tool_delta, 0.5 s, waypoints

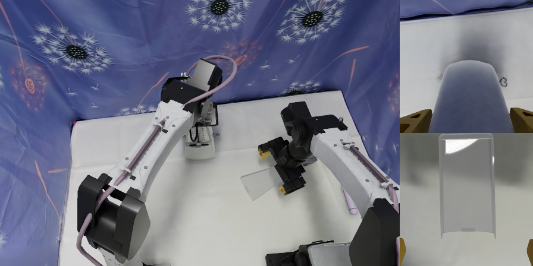R 209 714 225, -19 98 -7, 40 1 -91, 93. L -13 634 360, 2 92 38, 100 -4 5, 59. Camera 796, 0 90 44, 100 1 0

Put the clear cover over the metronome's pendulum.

R505500499497505498501 L497491508507501499458
